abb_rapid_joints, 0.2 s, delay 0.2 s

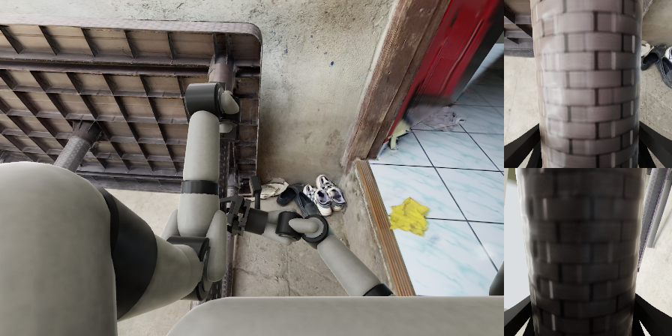R joints 11 13 -27 -102 62 44 -32, 412 157 631, 21 97 13, 31 7 -95, 63. L joints -10 -9 -3 -112 2 87 13, 618 153 698, 61 8 -79, 3 -100 -8, 70. Torso joints 406. Base. Camera 66 59 1124, 70 0 -71, 0 -100 0
T_ROB_R: MoveAbsJ [11.4,12.9,-27.3,-102.0,62.5,43.8,-32.4], vmax, fine, tool0;
T_ROB_R: g_MoveTo 63.2;
T_ROB_L: MoveAbsJ [-10.0,-8.5,-2.7,-112.4,1.9,86.9,13.3], vmax, fine, tool0;
T_ROB_L: g_MoveTo 70.1;
Set_torso [405.6];
Set_base [0.0,0.0,0.0];

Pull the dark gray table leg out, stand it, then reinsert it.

T_ROB_R: MoveAbsJ [10.3,11.3,-26.5,-100.2,62.9,43.8,-33.5], vmax, fine, tool0;
T_ROB_R: g_MoveTo 22.9;
T_ROB_L: MoveAbsJ [-11.0,-10.0,-2.4,-110.4,-3.5,85.8,9.1], vmax, fine, tool0;
T_ROB_L: g_MoveTo 29.9;
